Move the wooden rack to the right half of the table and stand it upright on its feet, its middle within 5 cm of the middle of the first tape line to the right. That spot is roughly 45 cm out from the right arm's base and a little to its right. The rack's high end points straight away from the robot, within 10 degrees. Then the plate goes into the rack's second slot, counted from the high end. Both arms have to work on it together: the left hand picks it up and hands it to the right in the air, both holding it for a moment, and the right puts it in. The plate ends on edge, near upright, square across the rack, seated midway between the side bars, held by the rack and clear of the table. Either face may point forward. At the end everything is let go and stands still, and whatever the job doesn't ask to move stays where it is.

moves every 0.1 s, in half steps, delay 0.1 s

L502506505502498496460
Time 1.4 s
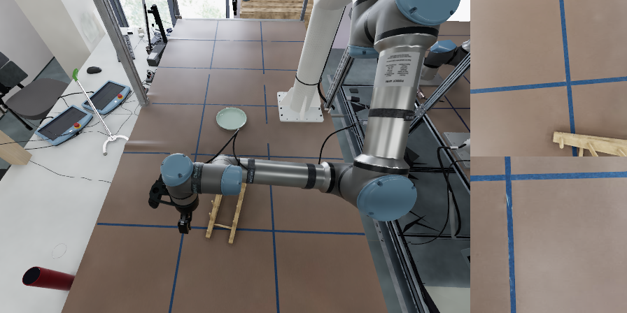C555 R497711747506600502504497600088 L459694320495600499511502599088

L505510513500498494460
L517534542503490477460
L526556569504484463490
L540586607508476443460
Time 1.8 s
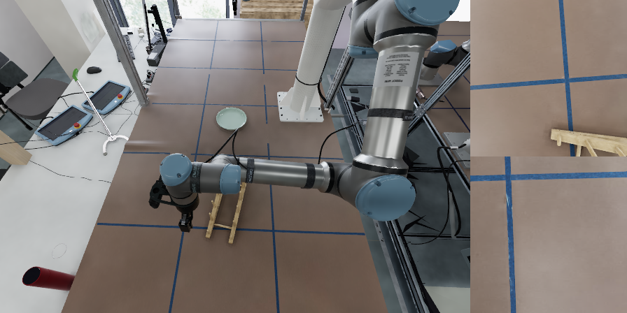C555 R497711747506600502504497600088 L460696321498600499510501600072

L552610636511470427472
L556614644510468422487
L556612644510468424489
L544586615507476440494
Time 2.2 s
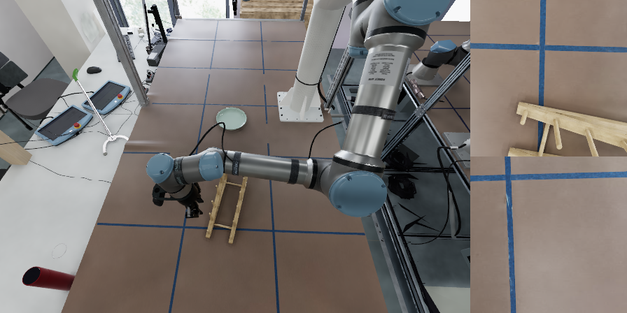C555 R497711747506600502504497600088 L465708335525597504498496600040

L533564587505482457500
L521538554502490473500
L511522531502494484500
L506510518501496492500
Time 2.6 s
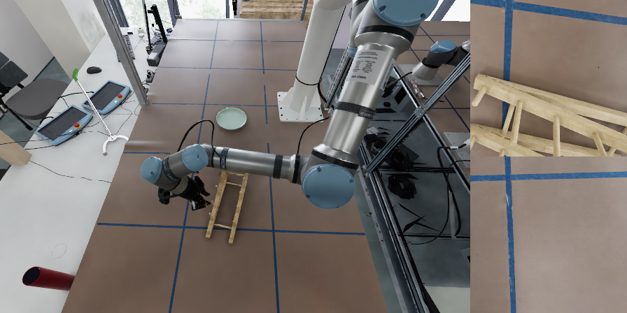C555 R497711747506600502504497600088 L470716346544589509489495599036

L501504509
L500502504
hold
hold
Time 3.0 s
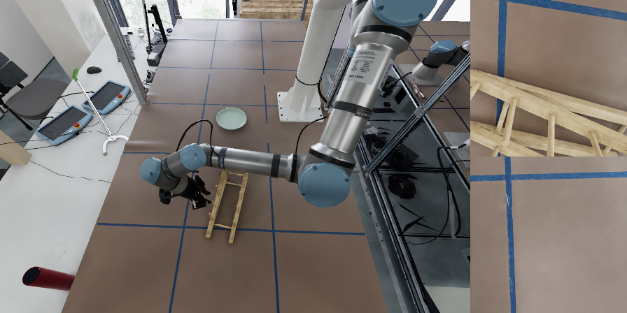C555 R497711747506600502504497600088 L470717348546588510487495599037

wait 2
L500504500
L503510499
L510528496
L520544493
L527554492
L532560491
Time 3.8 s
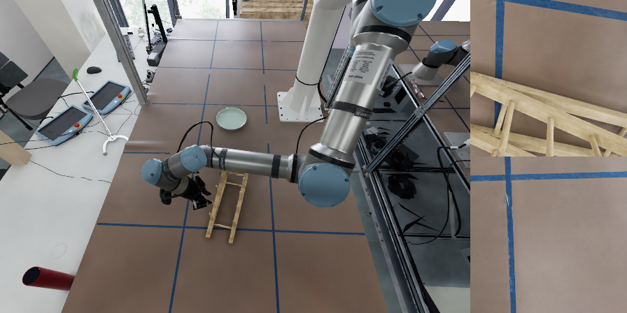C555 R497711747506600502504497600088 L471720348546588510487495599037

L530556495
L528550496
L522538498
L516528498
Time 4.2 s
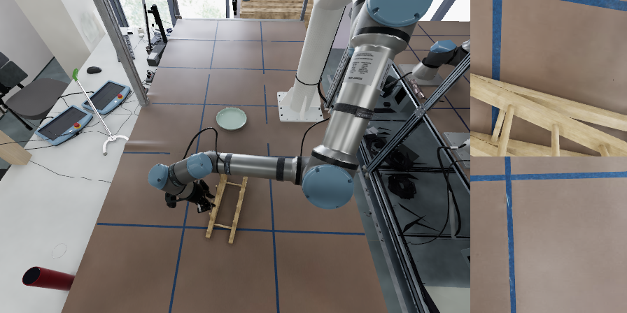C555 R497711747506600502504497600088 L474726348546588510487495599037

L512518498500500500464
L508510497500500500464
L505506498500500500464
L503504497
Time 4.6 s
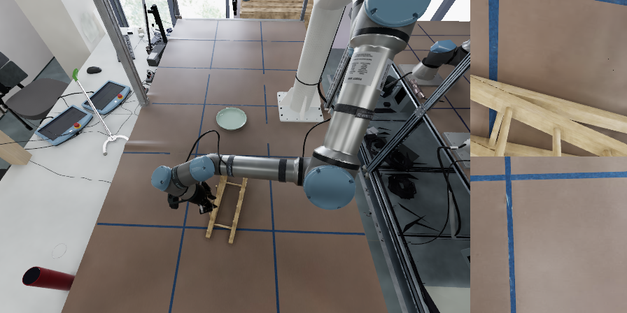C555 R497711747506600502504497600088 L475729348546588510488495599032

L503502497500500500473
L503502497500500500488
L503502497500500500492
L503500497500500500492
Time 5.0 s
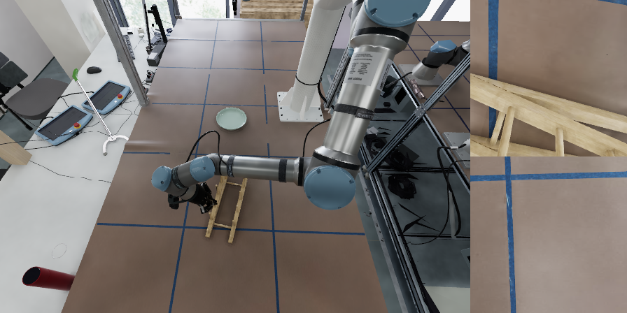C555 R497711747506600502504497600088 L476729348546588510488495599009

L503500497498500499492
L503500497
L503500497
L503500497
hold
L502496496
L502490496
L501462498
L501436498
L498412499
L498398499
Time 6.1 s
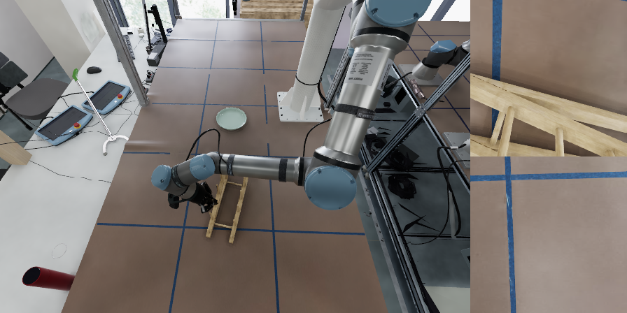C555 R497711747506600502504497600088 L476726347547588510487496599009

L497410501
L497428501
L497452501
L496470500
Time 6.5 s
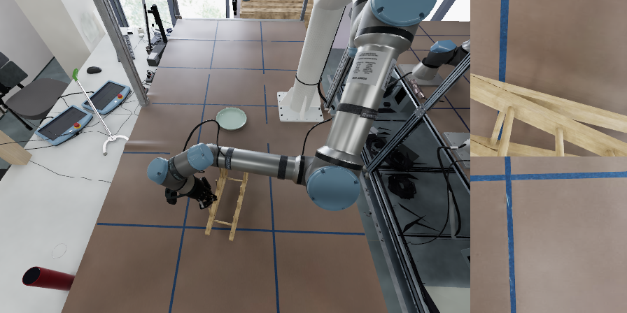C555 R497711747506600502504497600088 L476716347547588510487496599009

L496482500
L496488500
L496492500
L497494501
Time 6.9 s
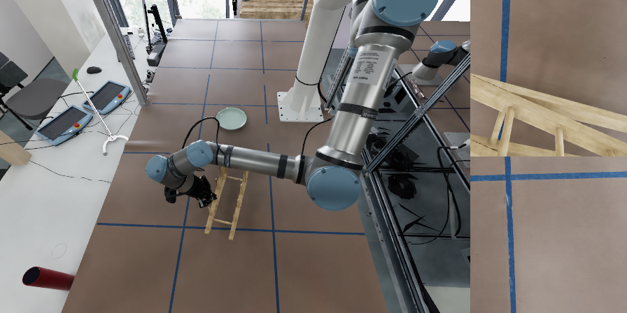C555 R497711747506600502504497600088 L476714347547588510487496599009

L497496501
L497496501
hold
hold
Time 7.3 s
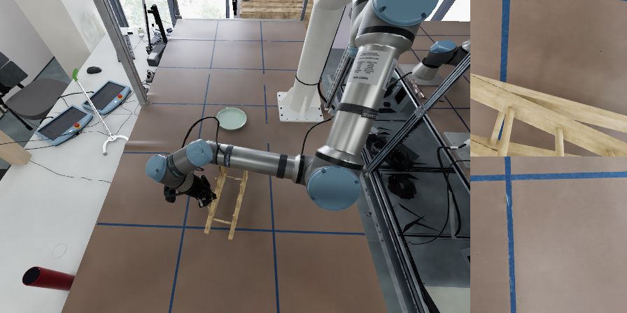C555 R497711747506600502504497600088 L476713347546588510487496599009

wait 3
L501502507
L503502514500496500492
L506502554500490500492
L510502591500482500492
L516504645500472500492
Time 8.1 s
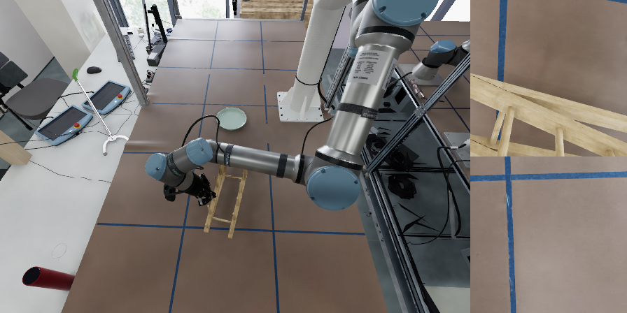C555 R497711747506600502504497600087 L476713350546588510486496599009

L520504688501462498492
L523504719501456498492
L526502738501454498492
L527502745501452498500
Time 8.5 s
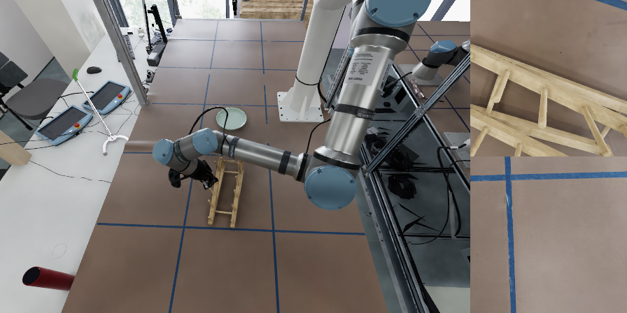C555 R497711747506600502504497600087 L477713370544588517473496596002

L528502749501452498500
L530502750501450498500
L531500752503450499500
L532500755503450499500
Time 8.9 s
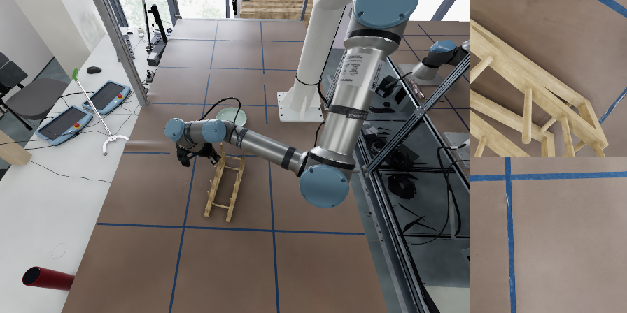C555 R497711747506600502504497600087 L479713399539589525454496589000

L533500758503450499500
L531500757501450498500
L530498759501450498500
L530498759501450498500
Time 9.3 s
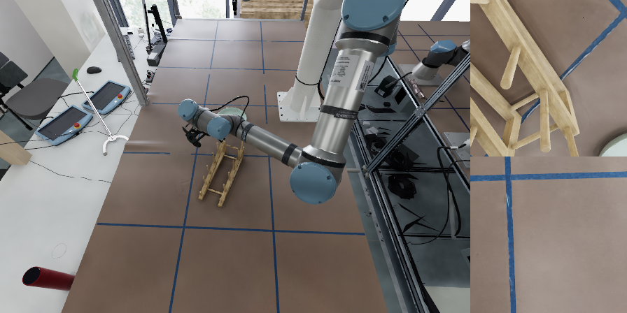C555 R497711747506600502504497600087 L482713429533589533437495577000

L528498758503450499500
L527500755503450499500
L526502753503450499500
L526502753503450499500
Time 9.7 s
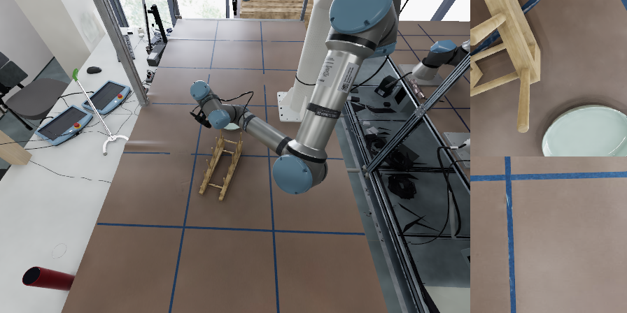C555 R497711747506600502504497600087 L485713460526589539422495563000

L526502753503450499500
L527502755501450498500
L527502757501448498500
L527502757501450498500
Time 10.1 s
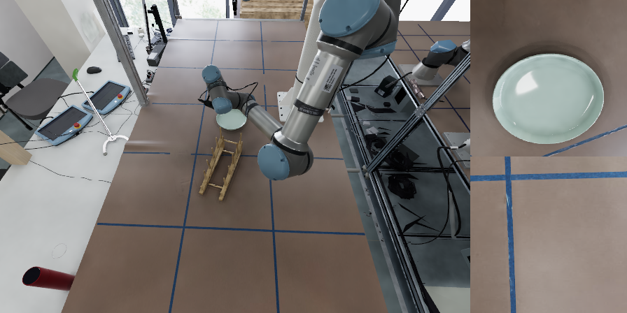C555 R497711747506600502504497600087 L487713490517588544411495545000

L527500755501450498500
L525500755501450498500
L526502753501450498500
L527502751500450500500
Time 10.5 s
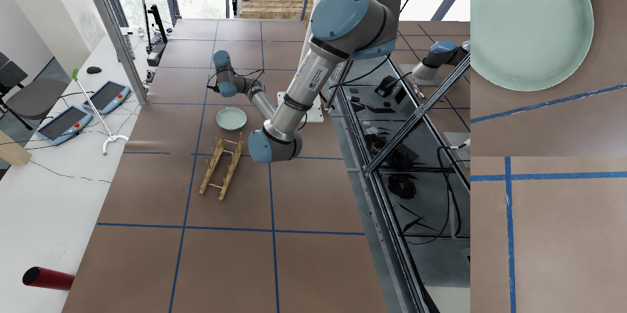C555 R497711747506600502504497600087 L490713521508588546403495526000

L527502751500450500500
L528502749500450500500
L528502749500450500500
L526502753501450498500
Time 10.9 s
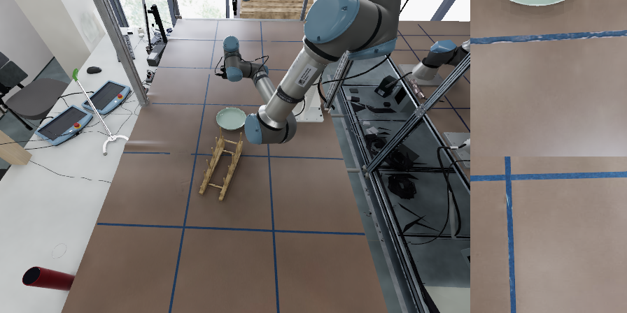C555 R497711747506600502504497600087 L492713551498588547400495505000

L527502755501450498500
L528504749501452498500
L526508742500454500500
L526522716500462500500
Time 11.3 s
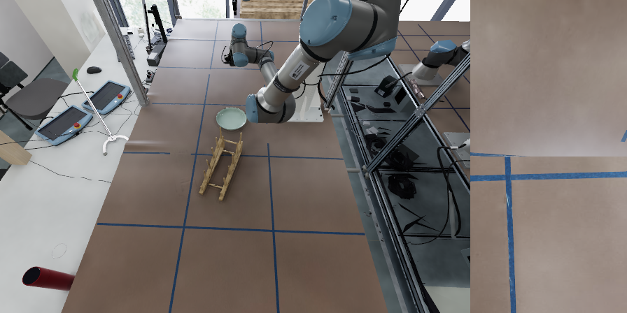C555 R497711747506600502504497600087 L495714581489588546401495484000

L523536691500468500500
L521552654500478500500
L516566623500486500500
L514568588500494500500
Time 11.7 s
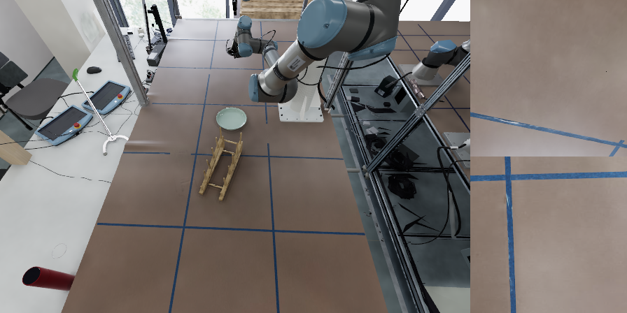C555 R497711747506600502504497600087 L497717605482588544405495471000

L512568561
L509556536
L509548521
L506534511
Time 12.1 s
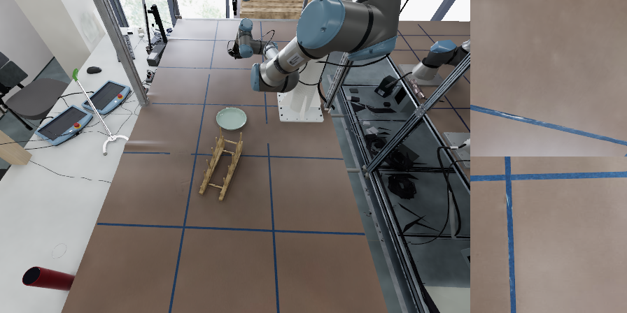C555 R497711747506600502504497600087 L498725613481588543405495469000

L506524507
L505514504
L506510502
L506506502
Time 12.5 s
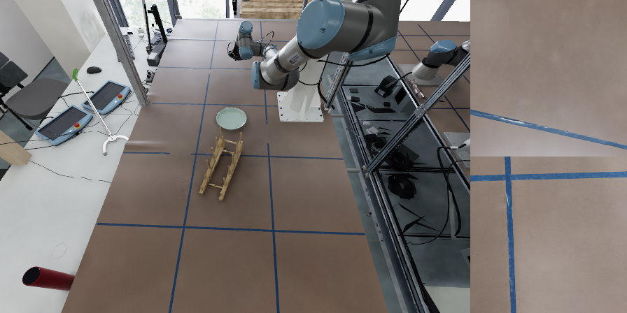C555 R497711747506600502504497600087 L498728614481588543405495469000

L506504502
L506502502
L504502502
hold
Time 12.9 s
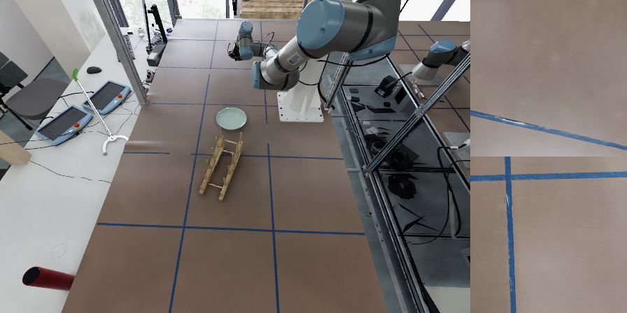C555 R497711747506600502504497600087 L498729614481588543405495469000

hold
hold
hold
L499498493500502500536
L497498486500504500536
